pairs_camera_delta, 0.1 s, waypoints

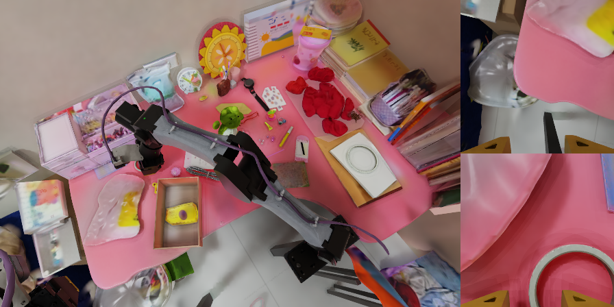R -266 41 725, -42 56 71, -43 -82 38, 22. L -302 245 398, -28 9 96, 75 -60 27, 24. Camera 702, 0 -40 -92

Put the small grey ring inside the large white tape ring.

R: position x=-3 y=+4 z=+8 rotation rx=+1.3 ry=+0.7 rz=+0.7 grip=-1 | L: position x=+1 y=+1 z=+0 rotation rx=+0.0 ry=+0.5 rz=+0.6 grip=-1
